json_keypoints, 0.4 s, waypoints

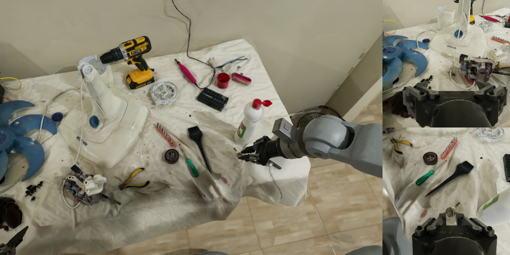R 396 -199 83, 32 46 -83, 82 -57 0, 20. L 299 475 165, 75 -28 -60, -36 -93 -1, 102. Camera 95 33 846, 50 -10 -86, -19 -98 0
{"right": {"points": [358.2, -253.9, 182.4, 379.9, -187.6, 82.7, 412.7, -210.3, 82.7]}, "left": {"points": [208.5, 509.0, 236.5, 276.7, 418.0, 164.5, 320.5, 531.7, 165.4]}}

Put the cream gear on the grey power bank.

{"right": {"points": [373.9, -394.0, 178.9, 393.2, -328.8, 79.5, 411.2, -337.4, 79.4]}}
